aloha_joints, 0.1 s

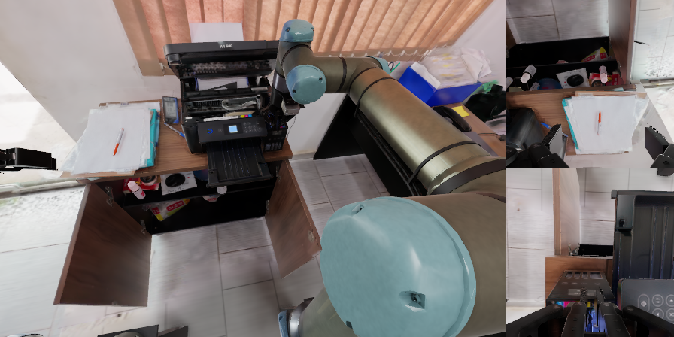R joints 88 -77 85 -101 -90 -5, 599 -197 469, 3 0 -100, -6 100 0, 10. L joints 73 -127 112 -104 -81 -14, 374 371 627, 48 2 -88, 0 100 2, 87. Camera 89 -4 988, 54 -14 -83, -14 -99 7
[1.266, -2.211, 1.958, -1.807, -1.415, -0.247, 0.99, 1.531, -1.341, 1.486, -1.760, -1.578, -0.086, 0.11]

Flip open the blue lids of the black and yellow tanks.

[1.266, -2.211, 1.958, -1.807, -1.415, -0.247, 0.99, 1.530, -1.337, 1.478, -1.756, -1.576, -0.085, 0.11]
